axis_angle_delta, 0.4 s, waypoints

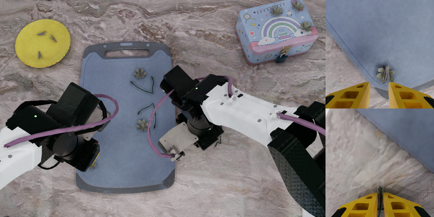R 262 -74 12, 0 -1 -100, 79 62 0, 6. L 205 183 74, 12 -7 -99, -50 -87 0, 19. Camera -1 -10 871, 36 2 -93, 1 -100 -2

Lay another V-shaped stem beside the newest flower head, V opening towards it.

right position: 0.1 0.0 -0.5; rotation: 0.02 -0.03 -1.00 0.5; gripper: 0.0
left position: 2.6 5.6 3.4; rotation: 0.03 0.11 0.99 7.5; gripper: 1.9
